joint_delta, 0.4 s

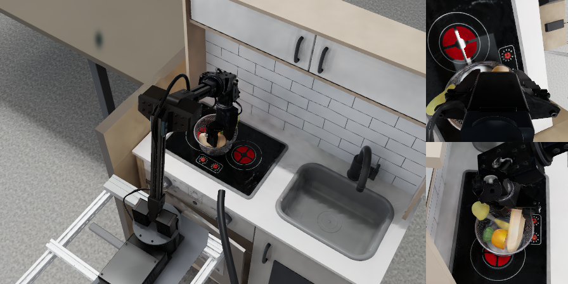R joints 5 12 19 -3 75 111, 273 13 62, -29 -9 -95, -93 27 26, 45. Camera -351 -361 1007, 51 32 -80, 53 -85 0

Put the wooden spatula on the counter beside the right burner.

R503500504498494501501
